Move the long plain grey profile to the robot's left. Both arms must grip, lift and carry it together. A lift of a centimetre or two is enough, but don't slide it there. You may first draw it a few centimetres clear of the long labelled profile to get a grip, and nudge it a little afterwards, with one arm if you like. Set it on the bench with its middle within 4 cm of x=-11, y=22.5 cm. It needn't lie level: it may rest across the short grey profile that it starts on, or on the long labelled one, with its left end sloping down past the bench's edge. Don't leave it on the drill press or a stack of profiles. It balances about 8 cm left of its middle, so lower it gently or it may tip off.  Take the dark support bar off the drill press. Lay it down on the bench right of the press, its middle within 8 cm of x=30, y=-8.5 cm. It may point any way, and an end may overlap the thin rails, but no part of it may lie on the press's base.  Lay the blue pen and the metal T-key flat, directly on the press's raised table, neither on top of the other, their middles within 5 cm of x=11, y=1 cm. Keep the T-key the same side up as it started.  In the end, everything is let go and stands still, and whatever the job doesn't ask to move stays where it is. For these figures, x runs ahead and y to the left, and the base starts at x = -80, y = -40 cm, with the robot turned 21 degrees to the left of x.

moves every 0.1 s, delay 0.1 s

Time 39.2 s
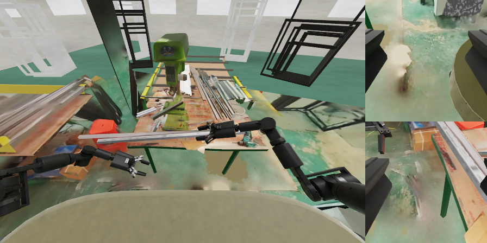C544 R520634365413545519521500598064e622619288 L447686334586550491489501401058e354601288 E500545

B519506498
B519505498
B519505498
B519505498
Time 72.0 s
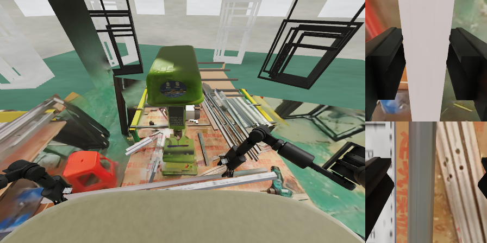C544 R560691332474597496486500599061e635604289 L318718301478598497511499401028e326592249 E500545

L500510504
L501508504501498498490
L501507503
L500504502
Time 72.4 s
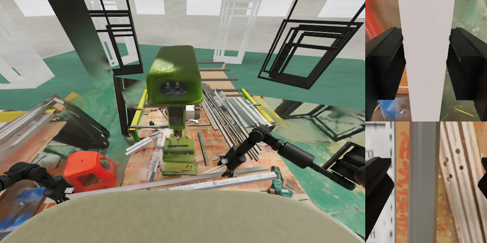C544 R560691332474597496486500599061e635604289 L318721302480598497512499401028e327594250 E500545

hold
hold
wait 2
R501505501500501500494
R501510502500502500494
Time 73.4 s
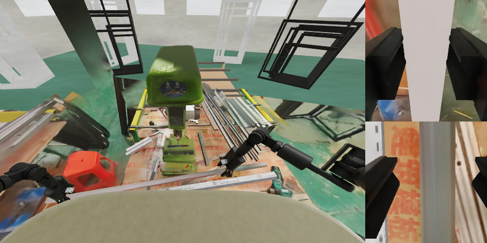C544 R561697334474597497489500599054e634606288 L318722303480598497513500401028e328595250 E500545

R498514500
R499511499
R499506500
hold
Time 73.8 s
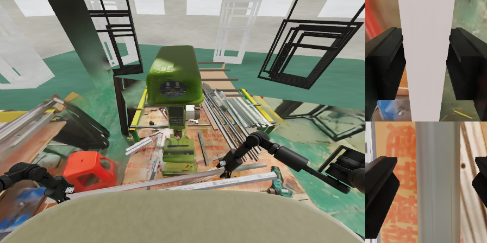C544 R561702333474597497489500599054e632608287 L318722303480598497513500401028e328595250 E500545

R500500500500500500460
R500500500500500500460
R500501500500501500460
R500500500500501500474
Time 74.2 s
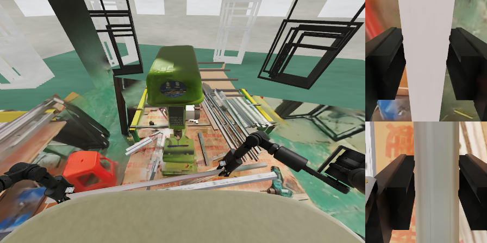C544 R560702333474597497489500599028e632608287 L318721303480598497513500401028e328595250 E500545

R500500500500500500474
R500500500500500500474
R500497500 L500497500
R500494500 L501494500
R500491500 L501491500
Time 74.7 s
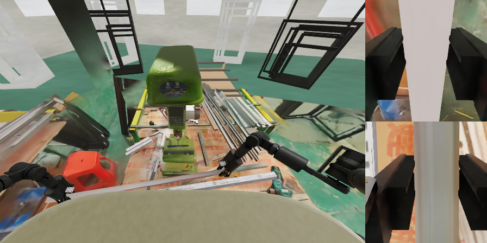C544 R561702333475597496489501599028e632607287 L319720303481598497512500401028e327594250 E500545

R499490500 L500490500
R499491500 L500491500
R500492500 L500492500
R500495500 L500496500
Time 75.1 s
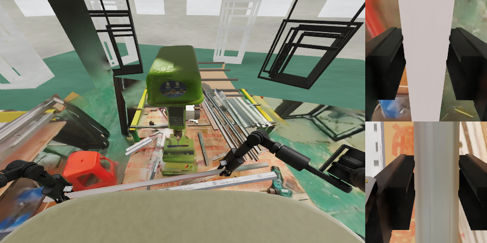C544 R561698333475597496489501599028e633606287 L319716303481598497512500401028e326591249 E500545

hold
hold
hold
R491500498 L492502498
R482501497 L483503495
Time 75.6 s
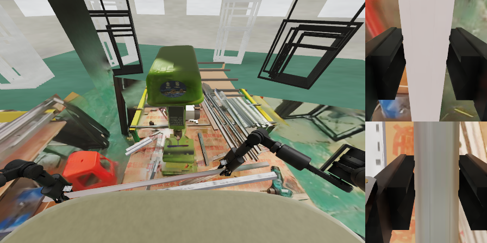C544 R560697333475597496489501599028e632607288 L318716303481598497512500401028e325590249 E500545

R471501495500500499490 L473504492
R465501493 L466505490500499499490
R460501493 L463506489
R459502493500499500490 L462506488
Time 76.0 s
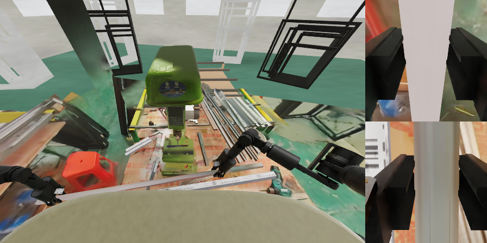C544 R546698330476597496488501599028e623609291 L304718299482598497513500401028e325590247 E500545

R462502493 L465507489
R465503494 L469507490500499499490
R475505495 L477509493
R483506497501500499490 L485510496
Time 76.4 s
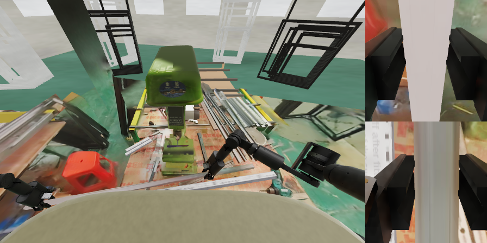C544 R532699327476597496487501599028e613611293 L290721294482598497514499401028e326592246 E500545

R491508498 L493511498
R496509499 L497511499
R500508500 L500510500
R500507500 L500507500
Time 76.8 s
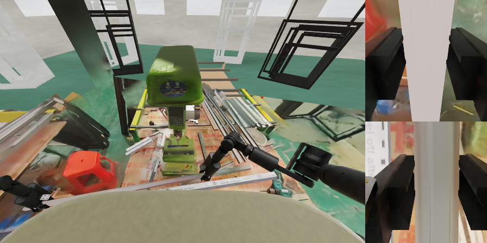C544 R530702327476597497487500599028e610612293 L288725294482598497514500401028e327595248 E500545

R500504500 L500504500
hold
hold
hold
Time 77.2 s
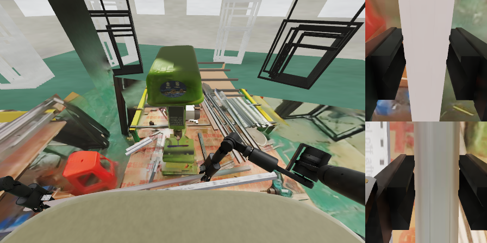C544 R530703327476597497487500599028e610613292 L288726294482598497514500401028e328596249 E500545

R500501501500500500514 L500500499500499500521
R500500500500500500512 L500500500500499500521
R500500500500500500511 L500501500500500500520
R500501500500499500505 L500500500500502500507
L500500500
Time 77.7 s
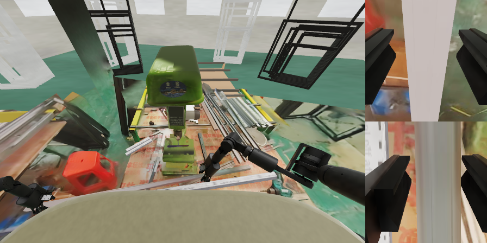C544 R530703327476597497488500599037e610613292 L289726295483598497515500401046e328596248 E500545

hold
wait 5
R502492500 L501493500
R505484500 L502486500
R511479498500503502500 L502479499
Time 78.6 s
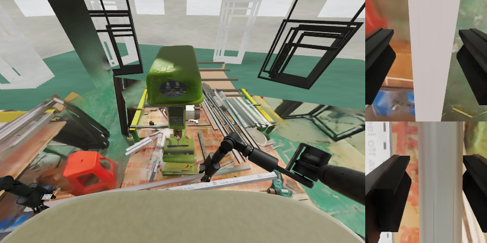C544 R530701327476597496487500599037e611612292 L290724295483599498515500401046e327594247 E500545

R516477495500506504500 L503475499
R523480489502512508529 L505471497499501501513
R528484484503516511529 L507469495499501501513
R536492476502520514522 L508472494499502501511
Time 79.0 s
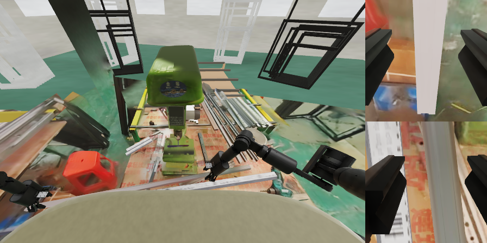C544 R536691325467594503500497600053e626610286 L292713295482598498515501401052e323585244 E500545

R539494473503524517505 L508475493499502502500
R543498471504525517500 L507480493
R543500473504525516500 L506485493499502502500
R546506477505526514483 L503493495e498489499
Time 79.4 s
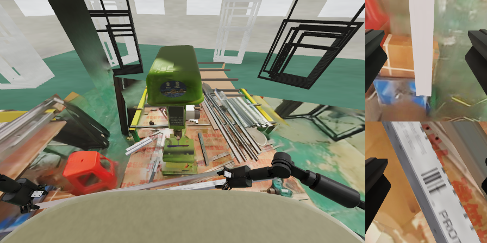C544 R554688313447581526541497591066e657604256 L296702293480598498513501401058e320573242 E500545

R549511480507526512483 L501499496e499494502
R552518484509526510488 L500500499
R553523486510525508500
R554526486510525507500
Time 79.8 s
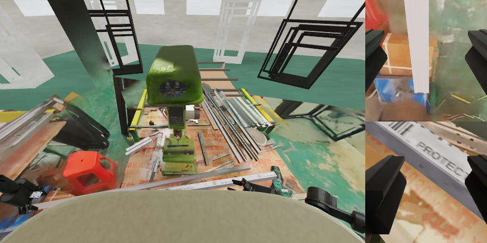C544 R575693309452566557574497567047e663598225 L296702292479598497512500401058e319571242 E500545

R556528486510527507500
R553526488509527507500
R549524490509526507500
R539518494508521506500
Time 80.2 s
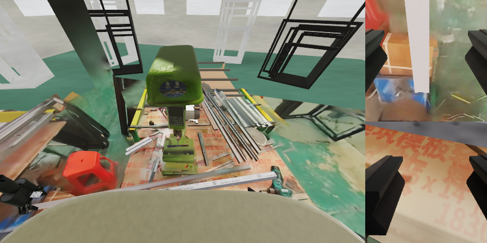C544 R595703305469554578593498538047e650605196 L296702292479598497512500401058e319571242 E500545

R530514496506516505500
R516507499503508502500
R504502500
hold
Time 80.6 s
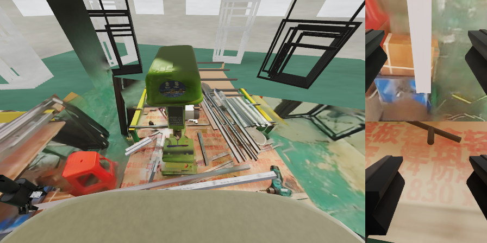C544 R605708303482548586598501520047e635611187 L296702292479598497512500401058e319571242 E500545

hold
hold
R498501506503500501493
R496503513505500501494
R495504518506500501495
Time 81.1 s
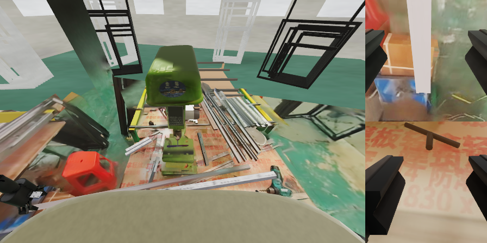C544 R605708306482545588598500520043e635613188 L296702292479598497512500401058e319571242 E500545

R494504519507500501500
R494503518507500502500
R494503517506500502500
R497501511504500501500
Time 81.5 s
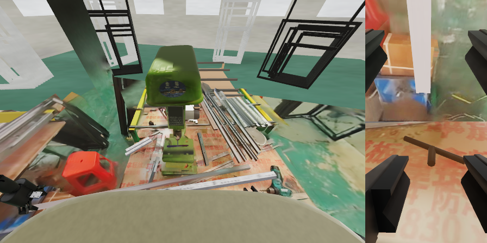C544 R603710314481535592598500520039e630620194 L296702292479598497512500401058e319571242 E500545

R499500504
hold
hold
hold
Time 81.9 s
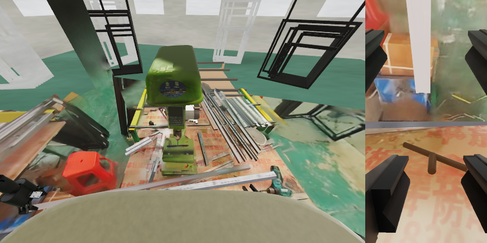C544 R603710315481534592598500520039e629622196 L296702292479598497512500401058e319571242 E500545

R498503504499500500495
R497505508499500499495
R496506513500500499495
R495506516500500500493
R496506516500500500493
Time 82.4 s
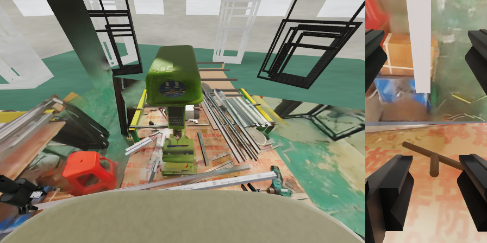C544 R601712319481535592598500520032e628624199 L296702292479598497512500401058e319571242 E500545

R497505514500500500493
R498505511
R498505508
R499504504
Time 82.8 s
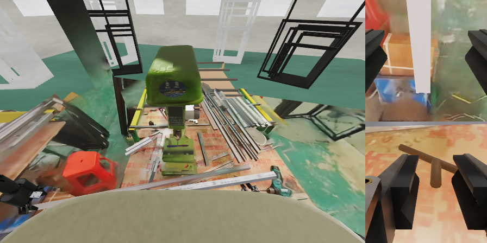C544 R600714324481535592598500520025e627626203 L296702292479598497512500401058e319571242 E500545

R500503502
R500502501
hold
R500501500500500500495
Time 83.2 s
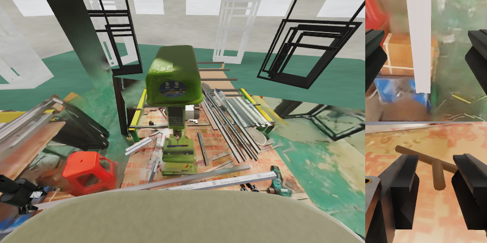C544 R600714325481534592598500520025e626627204 L296702292479598497512500401058e319571242 E500545

R500501500500500500495
R500501500500500499493
R500502499499500500493
R500501500500500500493
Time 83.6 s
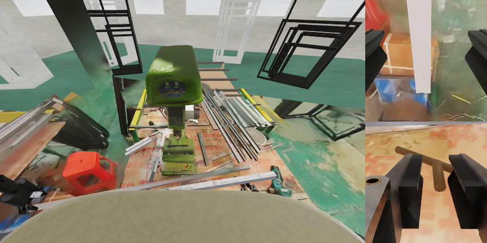C544 R600714325481534592598500520017e626627204 L296702292479598497512500401058e319571242 E500545

R500501500500500500494
R500501500500500500495
R501501500500500500495
R500501499500500500495
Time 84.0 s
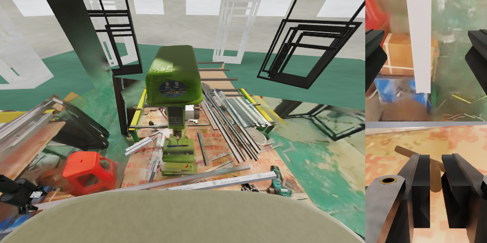C544 R600714325481534592598500520008e626627205 L296702292479598497512500401058e319571242 E500545

R500500499500500500495
R500500500500500500495
R501498497500500500507
R501495494
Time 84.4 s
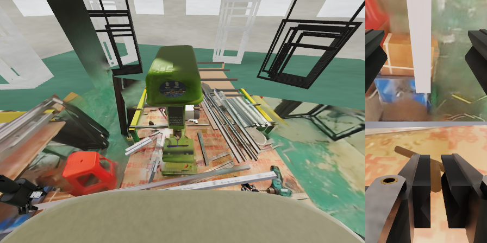C544 R600714325481534592598500520008e626627204 L296702292479598497512500401058e319571242 E500545

R502492488
R503490483
R504491481
R504493482
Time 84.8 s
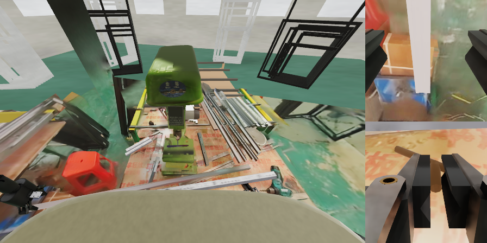C544 R601711318481534592598500520008e628624199 L296702292479598497512500401058e319571242 E500545

R502496490
R500499497
hold
hold
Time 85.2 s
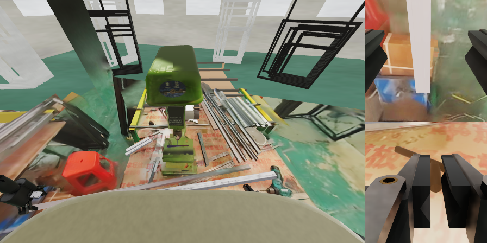C544 R601711315481535592598500520008e631621197 L296702292479598497512500401058e319571242 E500545

hold
R501498489500494500500
R502498478500489500500
R497492475500483499500
R490485474500479500500
R481474482500477500500
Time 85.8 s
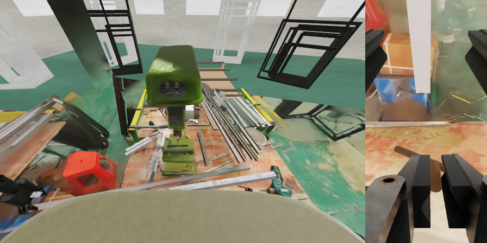C544 R600707306461534585591500541008e644614201 L296702292479598497512500401058e319571242 E500545

R472466489501476500500
R464460495501476499500
R461457500500477499500
R460457504500480500500
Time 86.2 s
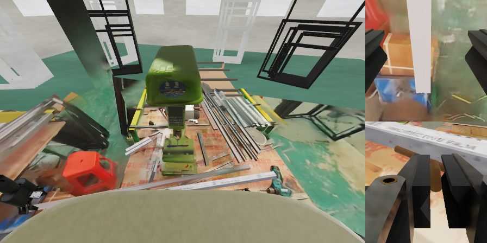C544 R585690303434534567572500570008e661601213 L296702292479598497512500401058e319571242 E500545

R461459508500482500500
R460461513500485499500
R460462518501487499500
R459464522501490500500
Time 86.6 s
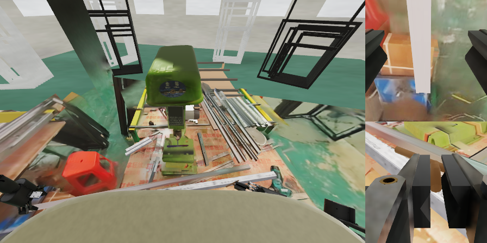C544 R567674308421534550554502584008e669592230 L296702292479598497512500401058e319571242 E500545

R459464526502491499500
R459463526502491499500
R459463527503491499500
R457464527503492500500
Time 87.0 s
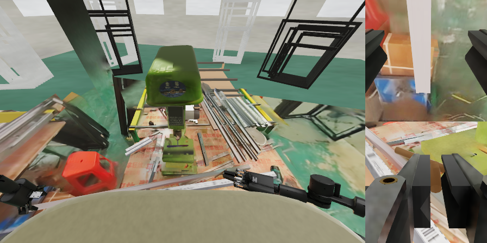C544 R551660318415535540543502590008e669588247 L296702292479598497512500401058e319571242 E500545

R456464526503492500500
R455472526502495499500
R453479528502497499500
R449488528503499500500
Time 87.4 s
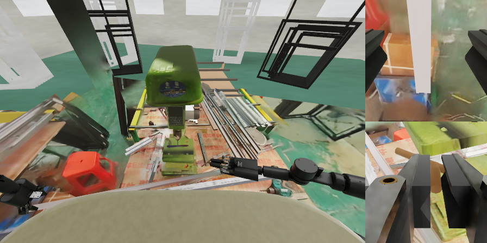C544 R532648328413535534537502593008e662584271 L296702292479598497512500401058e319571242 E500545

R447495527502502500500
R449501524500504500500
R452503523501504500500
R463507516
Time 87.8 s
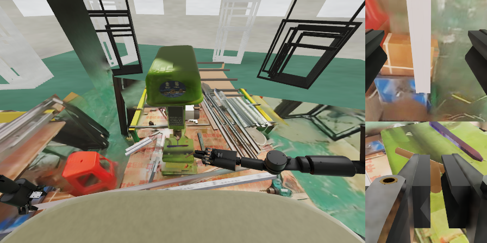C544 R511649339415534539542500591008e646582293 L296702292479598497512500401058e319571241 E500545

R472508511500501500500
R485510507
R492510502e493514498
R496509500
